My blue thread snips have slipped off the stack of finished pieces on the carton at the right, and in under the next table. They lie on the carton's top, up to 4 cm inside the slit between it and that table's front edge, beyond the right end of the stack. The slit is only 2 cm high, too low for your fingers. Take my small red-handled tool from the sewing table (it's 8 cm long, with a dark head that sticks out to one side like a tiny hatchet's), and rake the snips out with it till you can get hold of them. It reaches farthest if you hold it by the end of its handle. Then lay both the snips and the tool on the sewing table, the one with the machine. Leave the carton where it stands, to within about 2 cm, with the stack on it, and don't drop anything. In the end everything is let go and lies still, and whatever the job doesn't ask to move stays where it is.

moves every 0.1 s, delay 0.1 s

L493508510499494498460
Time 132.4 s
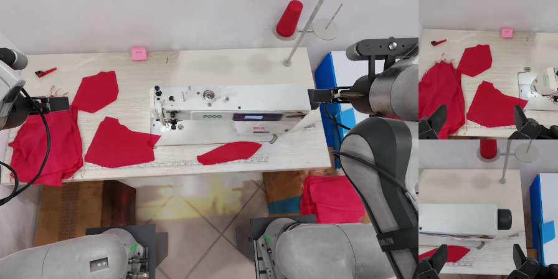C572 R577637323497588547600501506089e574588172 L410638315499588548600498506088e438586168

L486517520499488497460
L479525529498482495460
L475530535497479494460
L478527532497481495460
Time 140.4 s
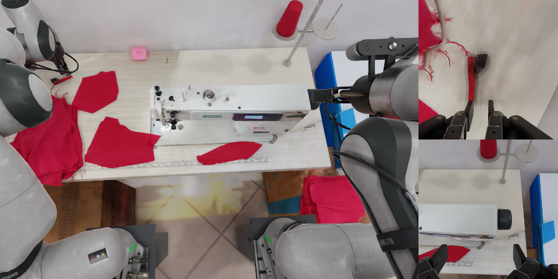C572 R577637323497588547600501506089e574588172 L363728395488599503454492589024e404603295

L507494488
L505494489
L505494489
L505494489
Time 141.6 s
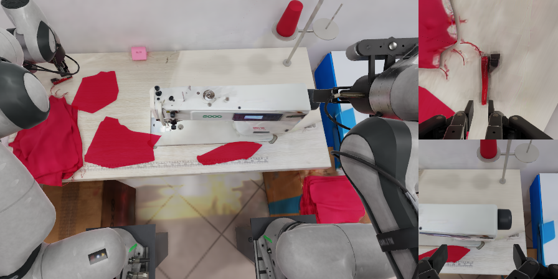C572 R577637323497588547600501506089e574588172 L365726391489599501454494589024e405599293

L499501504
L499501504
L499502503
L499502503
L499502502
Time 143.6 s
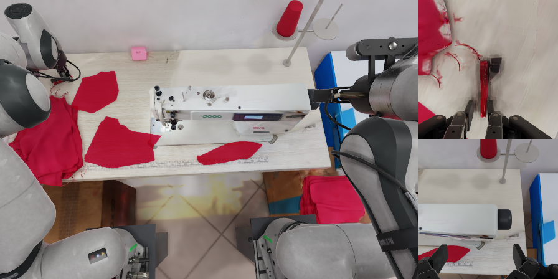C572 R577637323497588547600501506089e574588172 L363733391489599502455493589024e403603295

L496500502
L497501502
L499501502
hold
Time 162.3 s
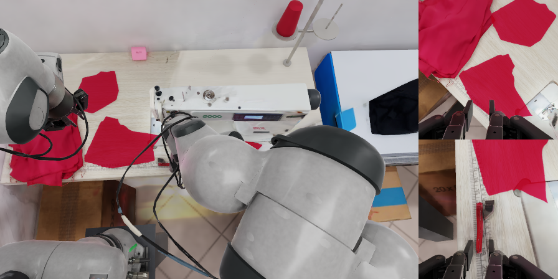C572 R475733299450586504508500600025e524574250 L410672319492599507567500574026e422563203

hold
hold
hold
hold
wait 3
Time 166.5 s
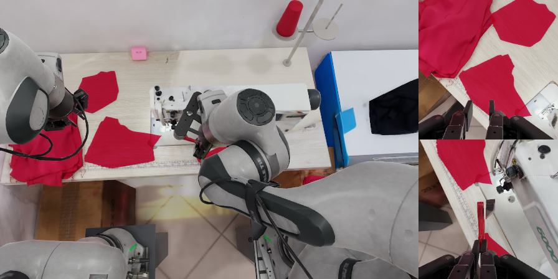C572 R503679308475596514549501587007e582563217 L410673319492599507567500574026e422563203

R565470498498517496493
R559476496498516496493
R545486494498511496493
R545490494497511496493
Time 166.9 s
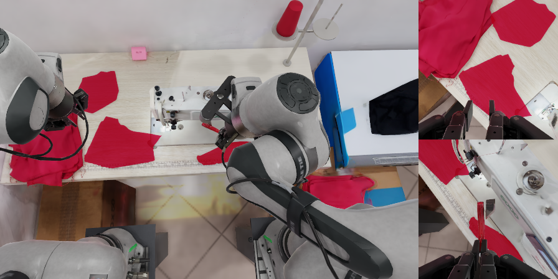C572 R516670310478596517562500579007e588568202 L410673319492599507567500574026e422563203

R547491494497511497493
R553491496497512497493
R544494495497509497493
R546495494497509497493
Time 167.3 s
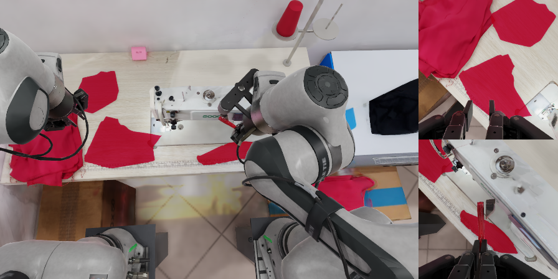C572 R527666312481596518569500572007e589572195 L410673319492599507567500574026e422563203

R547496493497510498493
R553497494497511498493
R544499493497509498493
R545500492497508498493
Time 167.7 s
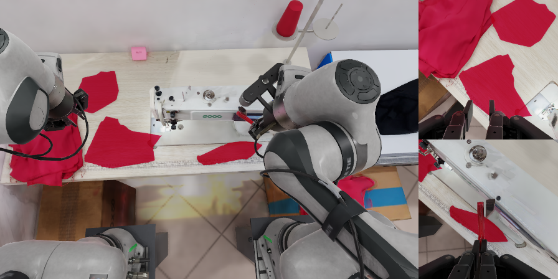C572 R539664313483597520576500565007e587576189 L410673319492599507567500574026e422563203

R547502491497508498493
R553503492497509498493
R544504491497507499493
R544506490497506499493
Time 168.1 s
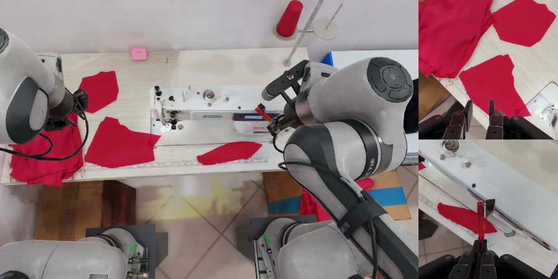C572 R551662314486597522582499557007e585578184 L410673319492599507567500574026e422563203

R545508490497505499493
R551509490497505499493
R542509490497504499493
R542509489497504499493
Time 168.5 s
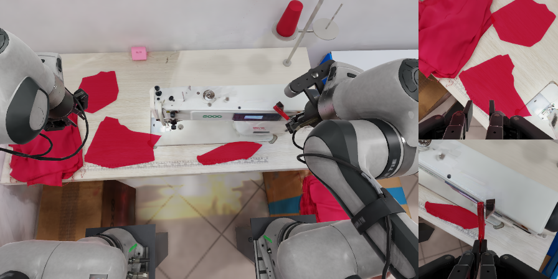C572 R563662315488597523587499550007e582580181 L410673319492599507567500574026e422563203

R543510489497504499493
R549511489497505499493
R540511488497503500493
R541512488497503500493
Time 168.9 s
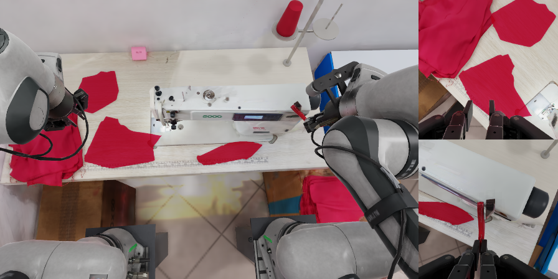C572 R576663314490597524590499544007e578580180 L410673319492599507567500574026e422563203

R542514489497503500493
R547515490498504500493
R539514491498503500493
R540517491498503500493
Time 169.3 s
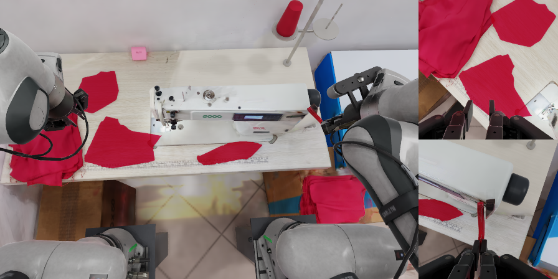C572 R587665313490596525593499538007e575580179 L410672319492599507567500574026e422563203

R542519491498503499493
R547522491498503499493
R538520491497502500493
R539522490497502500493
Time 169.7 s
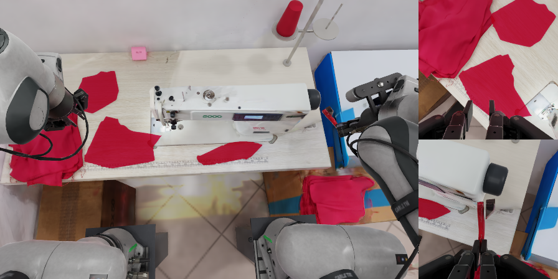C572 R598668312492596527594499533007e573579181 L410672319492599507567500574026e422563203

R541523490497502500493
R547525489498502499493e505486519
R539521489e506488516
R539523488497501500493
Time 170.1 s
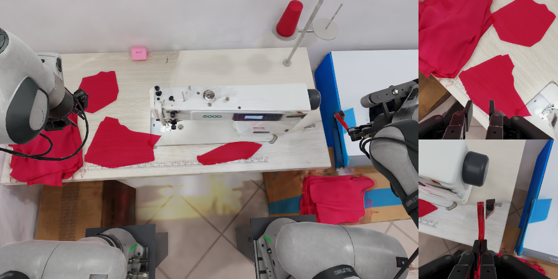C572 R609673310493596528596499528007e573576184 L410672319492599507567500574026e422563203

R539524487498501500493
R545527486498502500493
R537524486
R538527485497501499493
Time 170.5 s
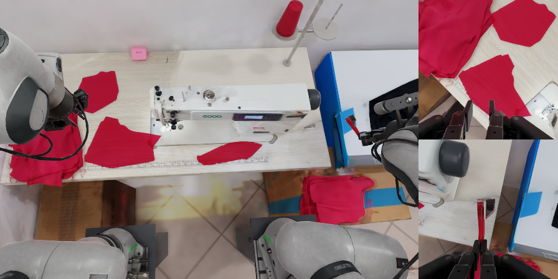C572 R619677308493595530597499525007e575574187 L410672319492599507567500574026e422563203

R539529484498500499493
R543533482498500499493
R535528483
R535529482497500500493
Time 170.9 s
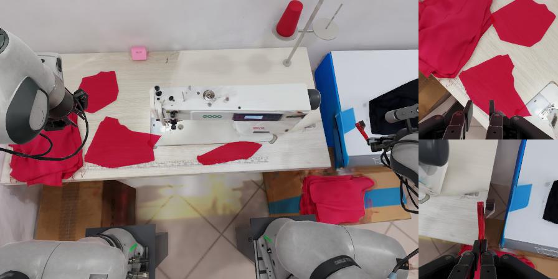C572 R631684305494594532598498521007e578571193 L410672319492599507567500574026e422563203

R535530483
R538534482498499500493
R531529485e523493523
R532529485498499500493
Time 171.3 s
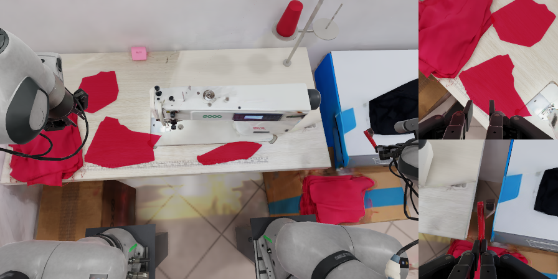C572 R640691301495594533598498519007e583569198 L410672319492599507567500574026e422563203

R533530485498500500493
R537532483499500500493
R530528485
R531528485
